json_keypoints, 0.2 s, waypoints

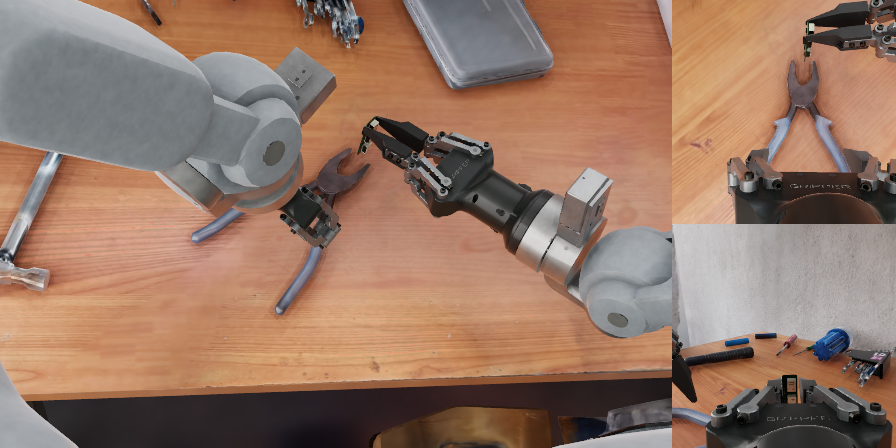R 559 -38 74, 69 71 -14, 71 -70 -2, 16. L 481 50 36, 30 -30 -91, -69 -72 0, 77. Camera -8 190 855, 49 -19 -85, -10 -98 16
{"right": {"points": [476.4, -123.0, 90.1, 546.3, -25.2, 74.1, 572.2, -50.5, 73.2]}, "left": {"points": [445.2, 85.9, 144.9, 447.7, 15.2, 36.4, 515.2, 85.2, 36.0]}}

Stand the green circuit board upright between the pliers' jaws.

{"right": {"points": [476.4, -119.8, 86.3, 551.7, -27.3, 70.0, 566.4, -41.6, 69.5]}, "left": {"points": [447.6, 86.0, 138.6, 441.0, 6.3, 30.5, 525.9, 93.3, 29.4]}}
